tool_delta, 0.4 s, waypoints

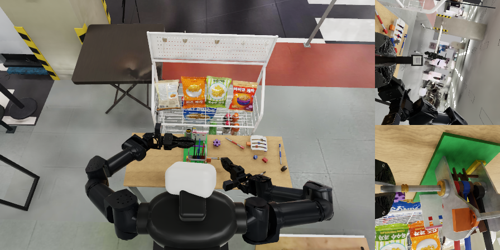R 222 1271 500, -47 43 77, 3 -87 50, 11. L 42 1121 540, 100 0 -5, -5 -22 -97, 12. Camera 1347, 1 86 50, 100 -1 0

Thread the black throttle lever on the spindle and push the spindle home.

R500500500500500500489 L496490500501500495488
